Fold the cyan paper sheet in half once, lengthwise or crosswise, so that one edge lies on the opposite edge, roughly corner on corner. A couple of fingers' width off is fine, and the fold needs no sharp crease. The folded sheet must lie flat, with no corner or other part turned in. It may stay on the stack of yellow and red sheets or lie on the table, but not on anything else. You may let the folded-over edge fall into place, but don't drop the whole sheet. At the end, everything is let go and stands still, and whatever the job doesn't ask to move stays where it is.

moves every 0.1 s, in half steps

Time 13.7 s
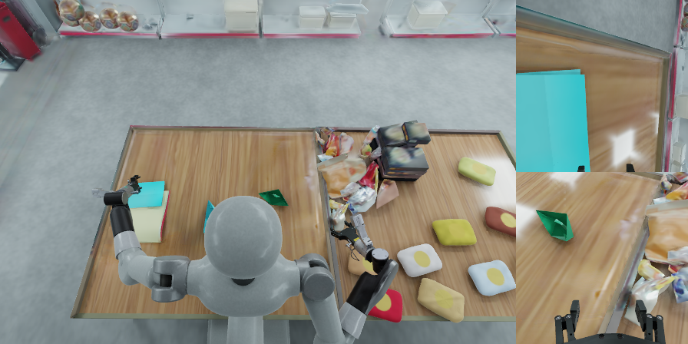C560 R599796352468559574591500540070e574770240 L345818419496573568494431573055e384764304

L518434431498502502513
L520444429498502502512e510526429
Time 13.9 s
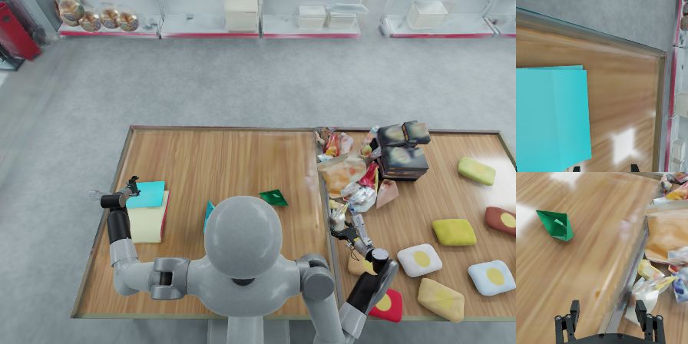C560 R599796352468559574591500540070e574770240 L347811412495573568495432573065e383765296

L520452433500500502506e525534440
L518476463
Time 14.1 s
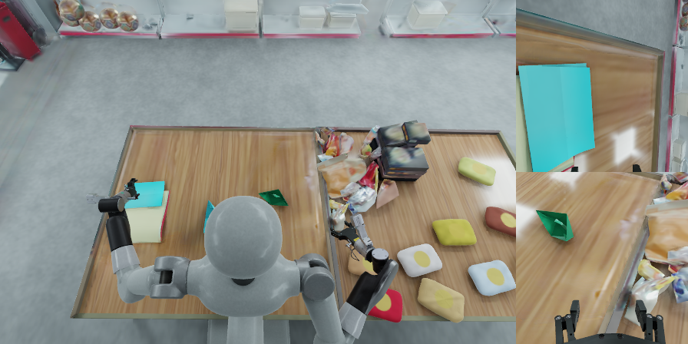C560 R599796352468559574591500540070e574770240 L349807406495573568496432573068e385768291

L503494488
hold
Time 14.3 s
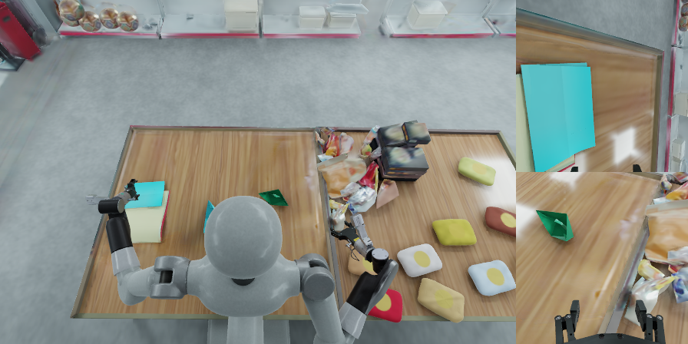C560 R599796352468559574591500540070e574770240 L350807405495573568496432573069e385769290

hold
hold
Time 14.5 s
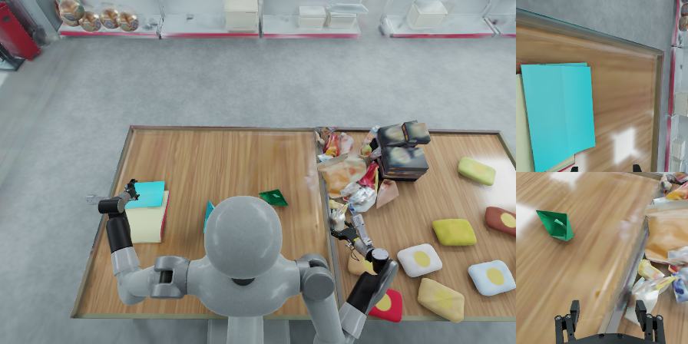C560 R599796352468559574591500540070e574770240 L350807405495573568495432573069e385769290

hold
hold
